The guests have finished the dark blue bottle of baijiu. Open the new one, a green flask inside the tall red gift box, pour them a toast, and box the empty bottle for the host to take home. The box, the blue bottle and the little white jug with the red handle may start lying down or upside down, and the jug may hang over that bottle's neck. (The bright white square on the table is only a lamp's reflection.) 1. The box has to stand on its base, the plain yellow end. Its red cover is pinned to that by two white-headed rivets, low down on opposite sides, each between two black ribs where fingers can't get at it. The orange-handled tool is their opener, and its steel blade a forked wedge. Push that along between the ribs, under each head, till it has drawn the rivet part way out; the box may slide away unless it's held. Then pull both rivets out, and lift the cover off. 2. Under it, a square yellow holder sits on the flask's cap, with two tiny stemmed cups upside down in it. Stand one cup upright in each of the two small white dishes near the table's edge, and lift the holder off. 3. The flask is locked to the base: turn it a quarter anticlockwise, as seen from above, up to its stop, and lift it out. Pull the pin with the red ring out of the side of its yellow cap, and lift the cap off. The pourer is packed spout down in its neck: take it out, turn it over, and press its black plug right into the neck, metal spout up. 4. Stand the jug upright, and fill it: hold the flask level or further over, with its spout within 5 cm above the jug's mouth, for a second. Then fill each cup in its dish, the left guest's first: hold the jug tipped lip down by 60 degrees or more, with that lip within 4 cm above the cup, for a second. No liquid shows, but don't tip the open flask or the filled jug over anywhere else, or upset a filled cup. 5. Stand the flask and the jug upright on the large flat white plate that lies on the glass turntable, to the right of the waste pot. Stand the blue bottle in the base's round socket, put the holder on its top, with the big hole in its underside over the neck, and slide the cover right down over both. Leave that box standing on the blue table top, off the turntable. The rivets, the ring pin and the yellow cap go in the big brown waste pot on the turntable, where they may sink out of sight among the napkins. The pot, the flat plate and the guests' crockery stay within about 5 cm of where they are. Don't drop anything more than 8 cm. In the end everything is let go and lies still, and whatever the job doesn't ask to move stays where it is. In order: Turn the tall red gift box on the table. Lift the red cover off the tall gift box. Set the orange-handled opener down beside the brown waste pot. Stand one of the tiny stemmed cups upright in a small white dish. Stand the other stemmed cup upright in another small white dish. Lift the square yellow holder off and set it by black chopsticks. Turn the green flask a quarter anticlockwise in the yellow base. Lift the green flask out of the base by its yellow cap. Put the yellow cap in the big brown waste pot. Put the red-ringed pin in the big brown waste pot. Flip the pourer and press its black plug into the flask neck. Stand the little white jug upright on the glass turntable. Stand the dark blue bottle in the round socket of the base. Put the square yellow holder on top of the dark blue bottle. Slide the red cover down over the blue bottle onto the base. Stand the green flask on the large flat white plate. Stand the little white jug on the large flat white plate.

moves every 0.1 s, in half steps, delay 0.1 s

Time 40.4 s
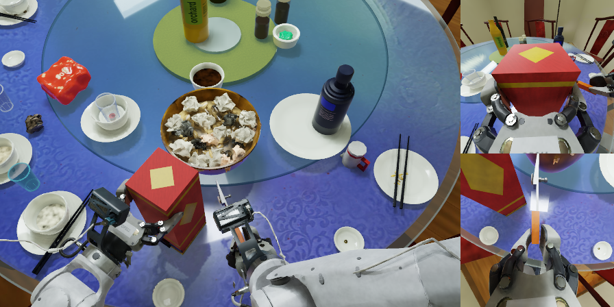C559 R502693318472570566592498540015e581597272 L465671330556500583583500444117e397673205

R506488554e493490484
R504488552e488486479
R506482566501500496490
R506480574498502498490
R504478564489504496490
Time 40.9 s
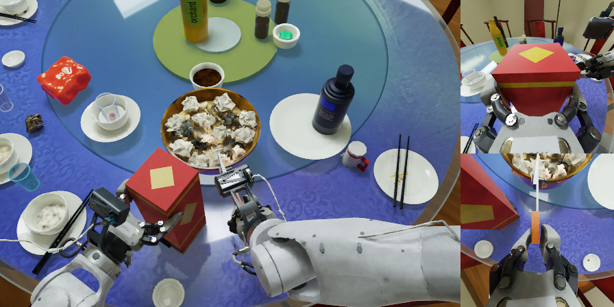C559 R503689333473571565592498540015e580597270 L465671330556500583583500444117e397673205

R503476558481502494490
R497466546475502493490
R498466530469502490490
R494464521468502488490
R496466522466502487490
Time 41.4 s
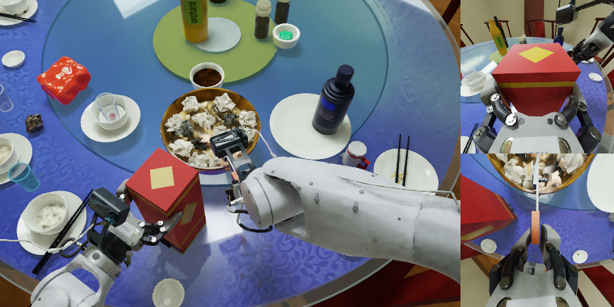C559 R503683340481588543592500540015e575599272 L465671330556500583583500444117e397673205

R495466524466502487490
R495466524468502488490
R494466521468502488490
R496468522466502487490
R496482520481502494490
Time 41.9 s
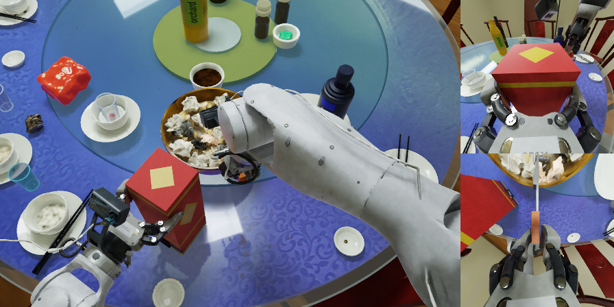C559 R502675343494599511592501540015e563606278 L465671330556500583583500444117e397673205

R497496516
hold
hold
hold
hold
